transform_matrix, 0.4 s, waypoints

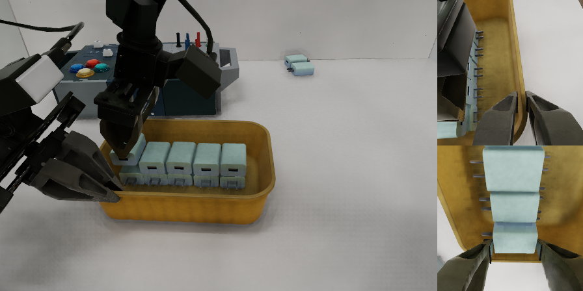R 238 125 73, 4 29 -96, -100 6 -2, 47. L 144 124 59, -2 -72 -69, -98 15 -13, 6. Camera -101 -9 310, 80 2 -60, 1 -100 -2
right matrix: -0.053 -0.998 0.036 0.238 -0.956 0.061 0.287 0.125 -0.289 -0.020 -0.957 0.073; gripper: 0.047
left matrix: -0.201 -0.979 -0.022 0.144 -0.674 0.155 -0.722 0.124 0.711 -0.130 -0.692 0.059; gripper: 0.006

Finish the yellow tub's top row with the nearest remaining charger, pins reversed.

right matrix: -0.045 -0.998 0.036 0.239 -0.957 0.053 0.286 0.124 -0.287 -0.021 -0.958 0.060; gripper: 0.037
left matrix: -0.200 -0.980 -0.024 0.144 -0.675 0.155 -0.721 0.124 0.710 -0.128 -0.692 0.059; gripper: 0.000
